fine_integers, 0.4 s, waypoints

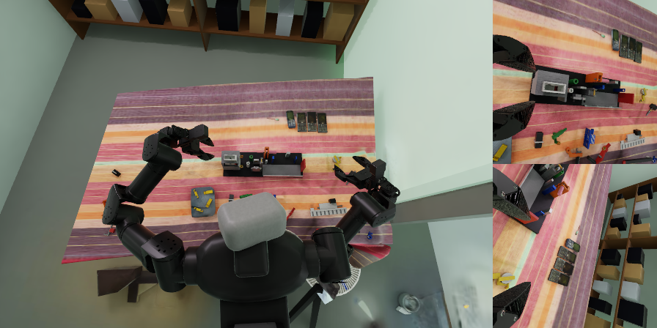R 380 -439 249, 76 32 -56, 38 -93 -1, 92. L 454 149 268, 4 -53 -85, -100 -3 -2, 46. Camera 66 0 1286, 30 0 -96, -5 -100 -2
37984,-43908,24947,-25757,-4950,-13601,9240,45394,14942,26786,19448,-18890,5768,4558

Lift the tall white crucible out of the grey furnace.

37984,-43908,24947,-25757,-4950,-13601,9240,45772,9217,17390,18474,-19906,4821,4568
